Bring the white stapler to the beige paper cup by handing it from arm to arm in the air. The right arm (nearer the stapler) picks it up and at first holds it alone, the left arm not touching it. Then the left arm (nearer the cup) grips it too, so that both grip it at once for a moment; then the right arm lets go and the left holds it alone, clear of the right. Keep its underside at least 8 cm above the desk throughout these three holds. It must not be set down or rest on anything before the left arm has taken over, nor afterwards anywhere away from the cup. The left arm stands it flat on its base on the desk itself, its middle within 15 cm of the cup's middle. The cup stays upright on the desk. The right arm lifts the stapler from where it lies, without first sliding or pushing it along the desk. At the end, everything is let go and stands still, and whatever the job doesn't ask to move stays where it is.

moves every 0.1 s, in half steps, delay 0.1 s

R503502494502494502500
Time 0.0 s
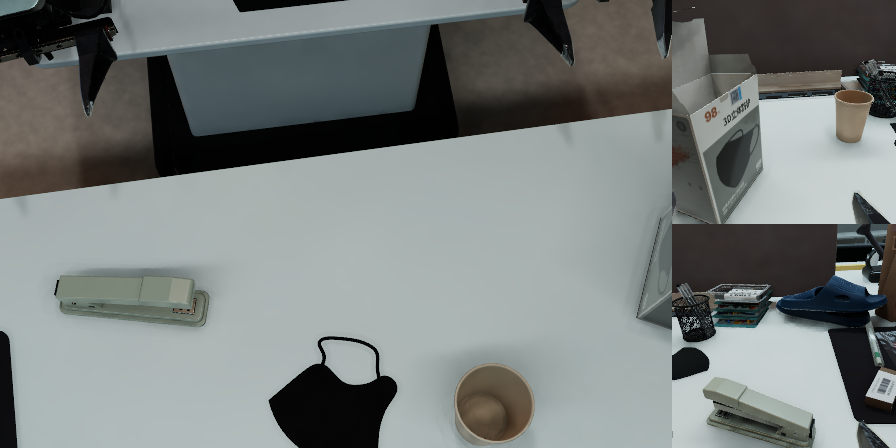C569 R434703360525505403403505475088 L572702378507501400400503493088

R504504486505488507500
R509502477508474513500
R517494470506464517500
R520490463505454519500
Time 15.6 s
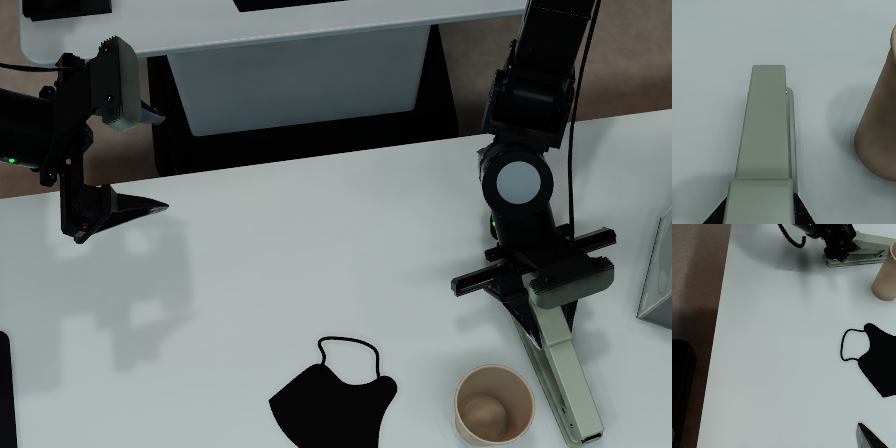C569 R466692346579560507515492401087 L558735316528553420406500467028

L498496500500500500519
L496474487491502503500
L488456500489502504500
L482442515487502504500
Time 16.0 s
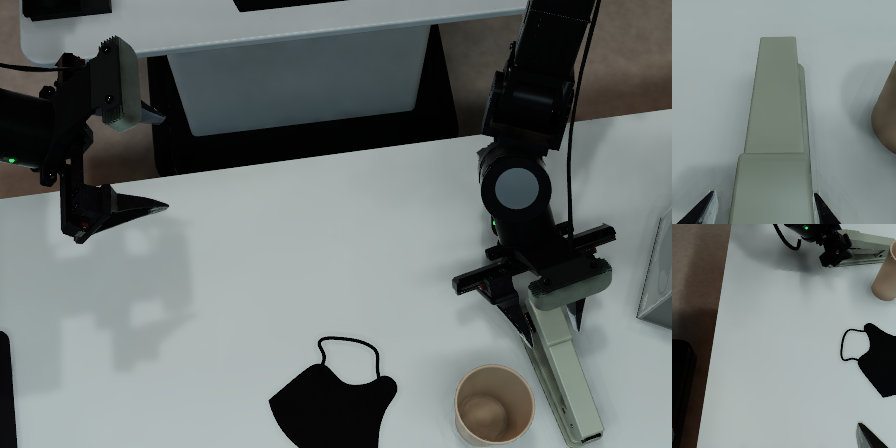C569 R466692346579560507515492401087 L560738319529557423406504467048

L471412534487502504523
L469390546487500504523
L474392541489500504530
L479408533491500503518
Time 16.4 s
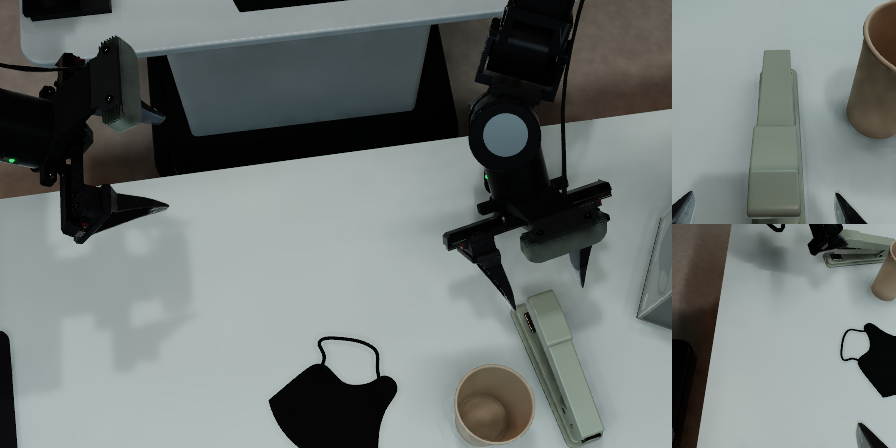C569 R466692346579560507515492401087 L556726327529555422406503467073

L485436520493500503510
L486444510491500505500
L490458497491500505500
L491464491489500504500
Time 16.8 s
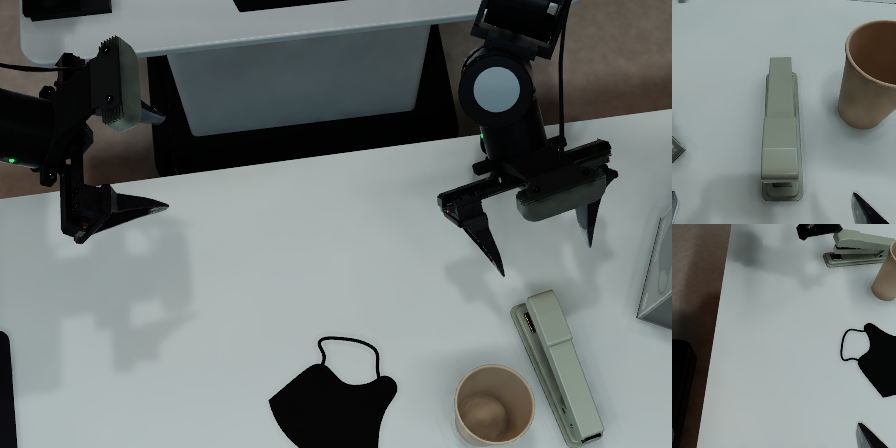C569 R466692346579560507515492401087 L554718332529556423406504467087

L492470489489500504500
L492470489489502504500
L492472487489502506500
L492470487489502506500
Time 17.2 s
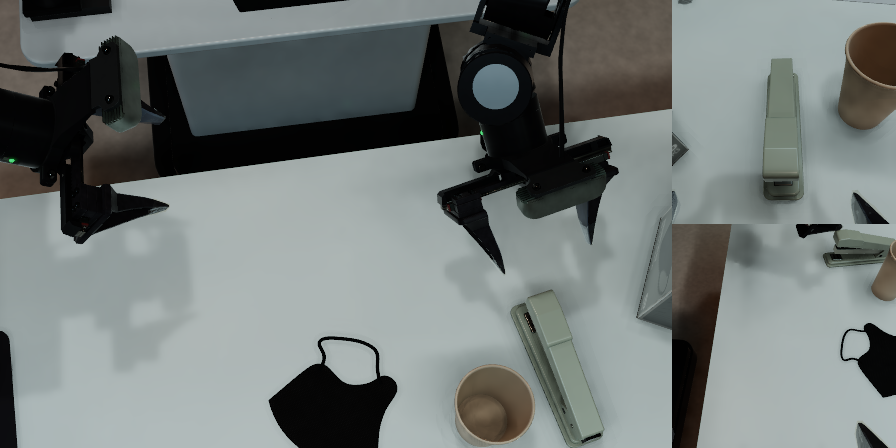C569 R466692346579560507515492401087 L554717333530556423406504467087

L492476489491502505500
L493484493493502503500
L495494495
L496498497
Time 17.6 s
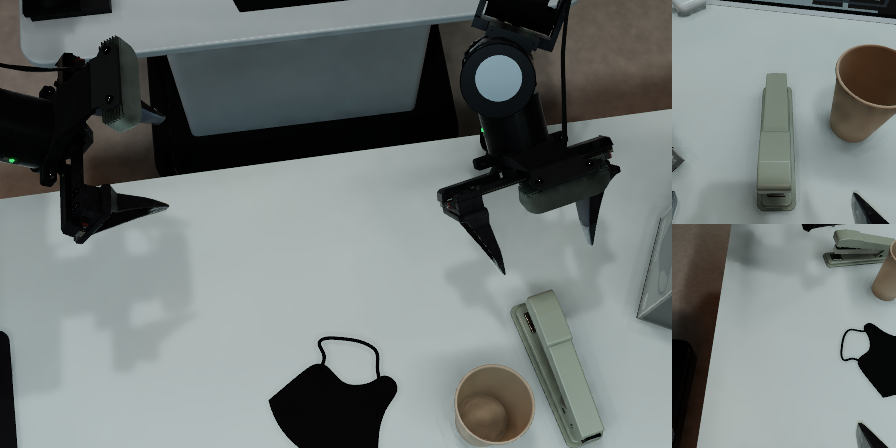C569 R466692346579560507515492401087 L554714331528553420406501467087

hold
hold
hold
hold
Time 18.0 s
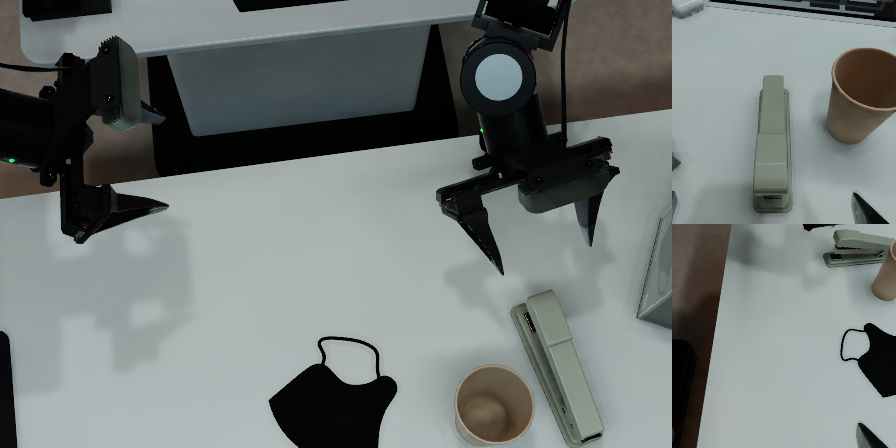C569 R466692346579560507515492401087 L553714331528553420405501467087

hold
hold
hold
hold
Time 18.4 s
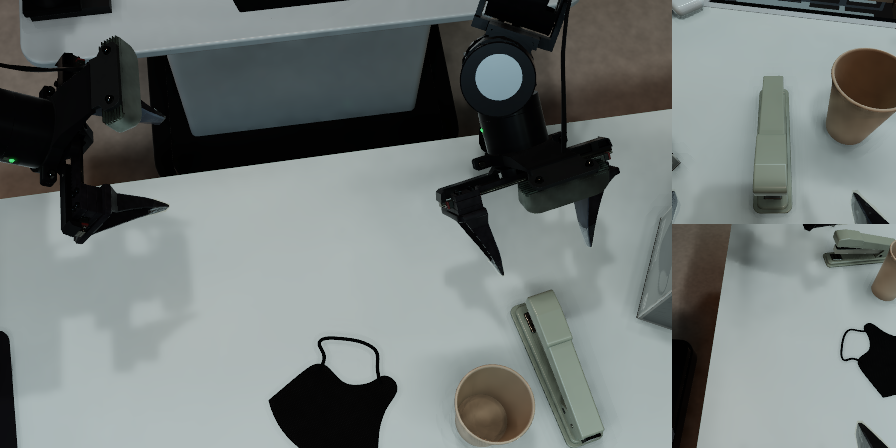C569 R466692346579560507515492401087 L553714331528553420405500468087

hold
hold
hold
hold
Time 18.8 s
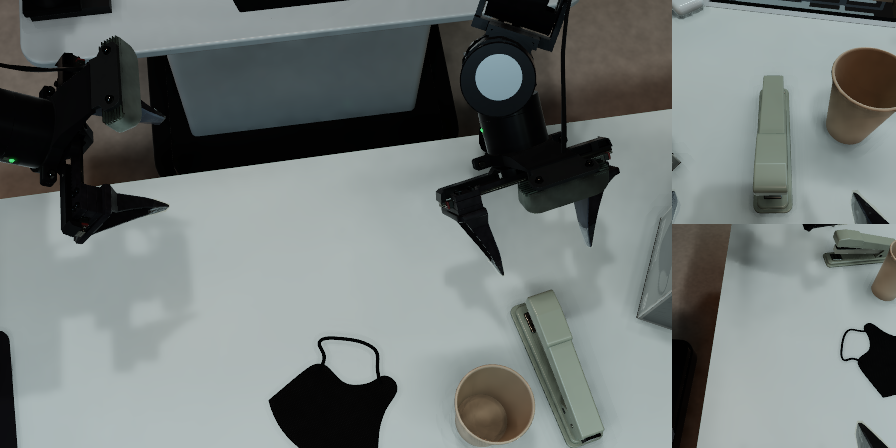C569 R466692346579560507515492401087 L553714331528553420405500468087

hold
hold
hold
hold
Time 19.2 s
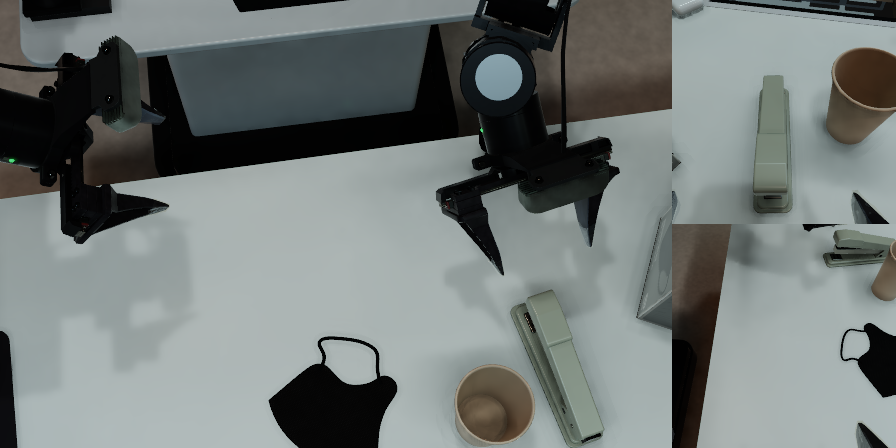C569 R466692346579560507515492401087 L553714331528553420405500468087

done
